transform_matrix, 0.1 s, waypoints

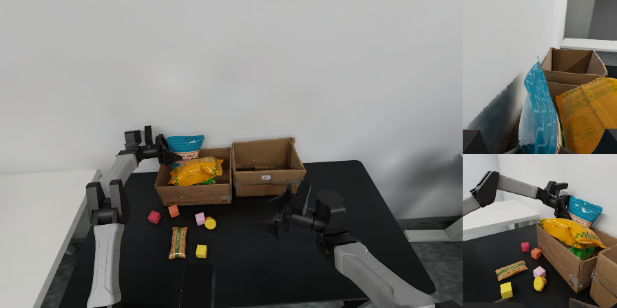R 287 -114 248, 42 90 -15, 91 -42 -2, 74. L 617 221 170, 29 -95 -11, -96 -29 1, 41. Camera -76 -43 887, 70 4 -72, 2 -100 -4
right matrix: 0.076 0.906 0.415 0.287 0.125 -0.422 0.898 -0.114 0.989 -0.016 -0.145 0.248; gripper: 0.074
left matrix: 0.041 -0.955 0.292 0.617 -0.099 -0.295 -0.950 0.221 0.994 0.010 -0.106 0.170; gripper: 0.041

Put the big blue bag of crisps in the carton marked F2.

right matrix: 0.076 0.904 0.420 0.286 0.124 -0.427 0.896 -0.114 0.989 -0.016 -0.145 0.248
left matrix: 0.046 -0.954 0.297 0.617 -0.099 -0.300 -0.949 0.219 0.994 0.015 -0.108 0.172; gripper: 0.074
